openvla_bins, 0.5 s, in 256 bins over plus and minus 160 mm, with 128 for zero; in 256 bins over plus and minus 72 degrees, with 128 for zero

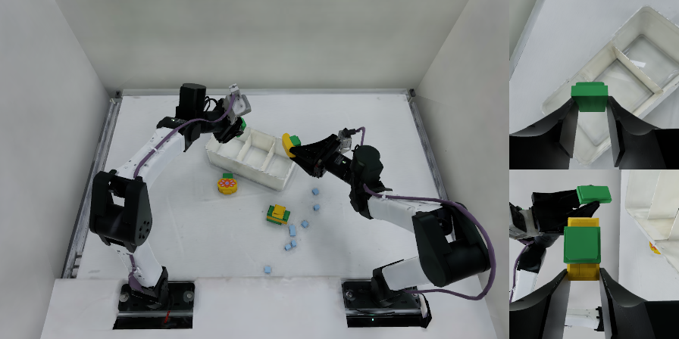R 112 -46 906, -76 -53 38, 8 50 86, 30. L -48 -127 972, 76 -16 63, 40 87 -27, 31. Camera 969, 0 -52 -86

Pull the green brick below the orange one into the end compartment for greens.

128 128 128 128 128 128 0 119 108 170 129 104 179 0
